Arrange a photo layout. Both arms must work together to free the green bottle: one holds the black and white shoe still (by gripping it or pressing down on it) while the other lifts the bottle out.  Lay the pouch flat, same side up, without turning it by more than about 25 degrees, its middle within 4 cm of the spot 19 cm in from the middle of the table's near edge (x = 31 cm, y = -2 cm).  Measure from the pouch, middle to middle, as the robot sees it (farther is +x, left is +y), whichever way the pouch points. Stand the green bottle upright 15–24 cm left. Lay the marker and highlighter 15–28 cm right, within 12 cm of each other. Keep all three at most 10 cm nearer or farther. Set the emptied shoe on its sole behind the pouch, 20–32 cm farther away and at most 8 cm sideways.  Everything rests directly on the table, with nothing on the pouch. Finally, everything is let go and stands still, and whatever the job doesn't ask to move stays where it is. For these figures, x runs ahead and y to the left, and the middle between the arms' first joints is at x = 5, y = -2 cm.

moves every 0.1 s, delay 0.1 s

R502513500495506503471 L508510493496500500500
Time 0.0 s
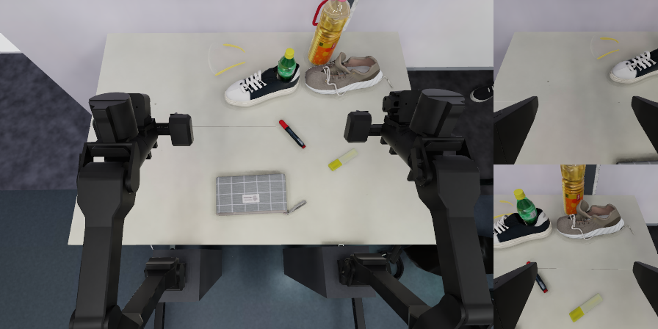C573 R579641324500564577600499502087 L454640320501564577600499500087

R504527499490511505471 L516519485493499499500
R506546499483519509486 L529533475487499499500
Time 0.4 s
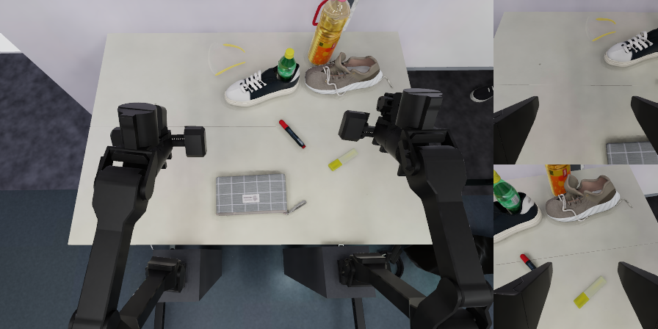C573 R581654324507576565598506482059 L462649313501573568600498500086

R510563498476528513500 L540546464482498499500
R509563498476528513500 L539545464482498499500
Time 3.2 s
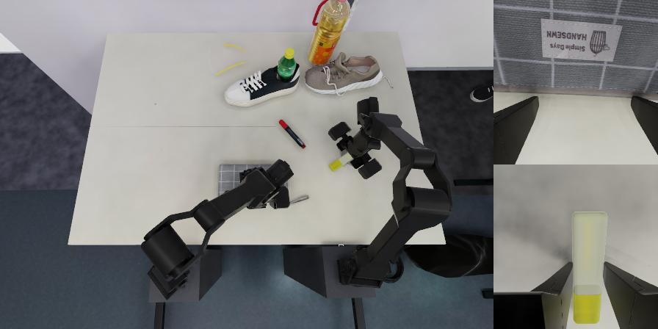C573 R588717322500600500554500416022 L512716282502600502600498507086

R500500500500499500480
R500501499500499500480
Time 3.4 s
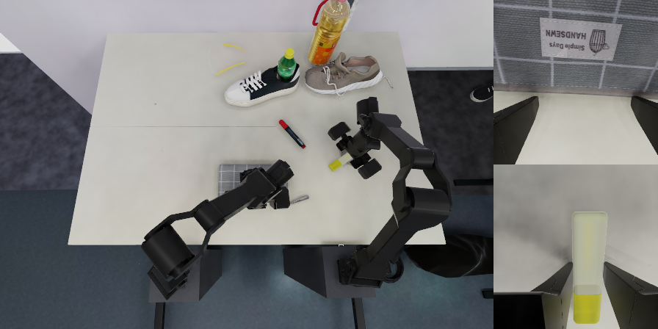C573 R588717322500600500554500416021 L512716282502600502600498507086

hold
hold
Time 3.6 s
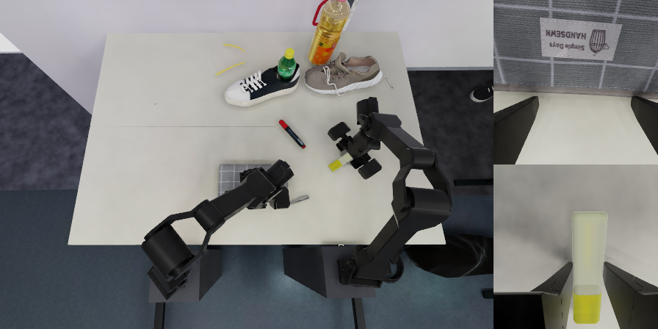C573 R588717322500600500555500416021 L512716282502600502600498507086

hold
hold
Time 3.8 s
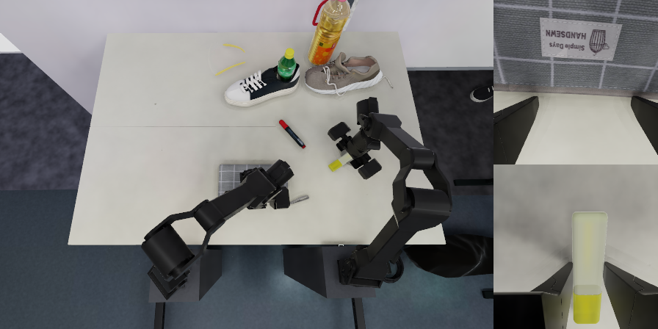C573 R588717322500600500555500416021 L512716282502600502600498507086

R500488500
R500476500
R487467494
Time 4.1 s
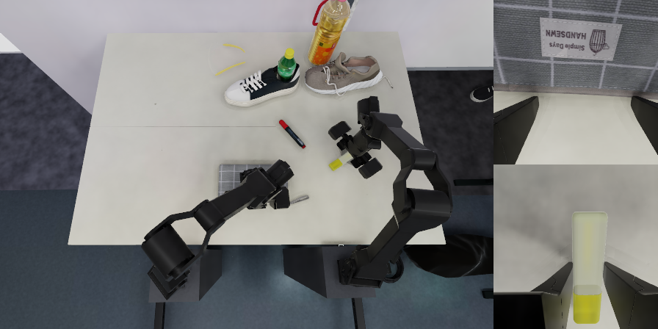C573 R588713322500600500555500416021 L512716282502600502600498507086

R475464486
R458478479
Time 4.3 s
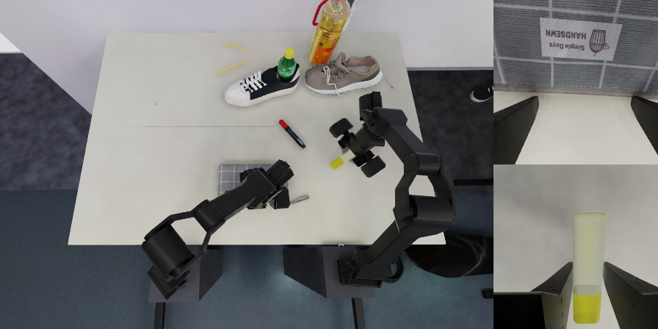C573 R583705320500600501555500417021 L512717282502600502600498507086

R450494474
R459515479
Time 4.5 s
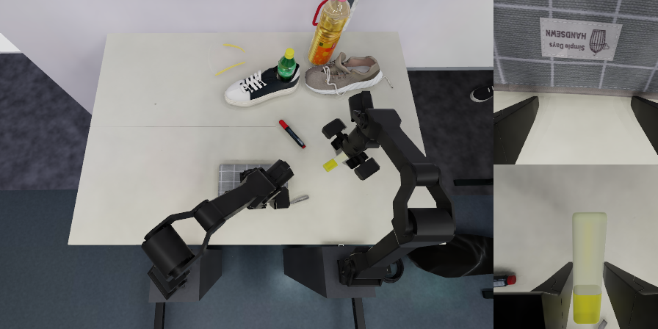C573 R573703315501600500555500417021 L512717282502600502600498507086

R473526486500500501490
R488528495
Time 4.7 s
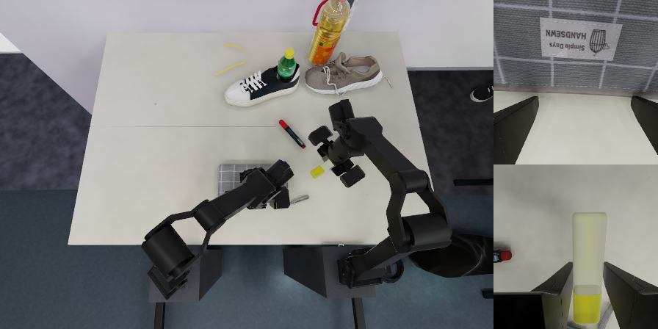C573 R568707312501600500555500416021 L512717282502600502600498507086

R496524499
R500519501
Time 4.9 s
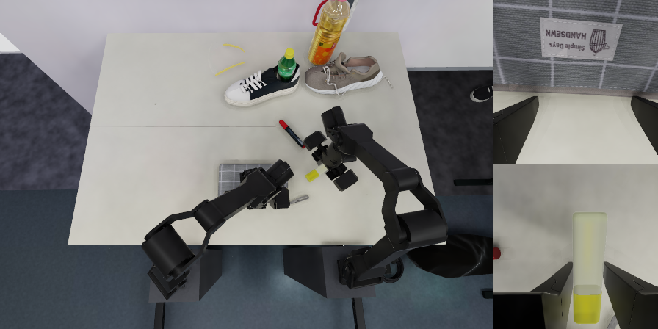C573 R566712311500600501555500416021 L512717282502600502600498507086

R500516499
R500508500
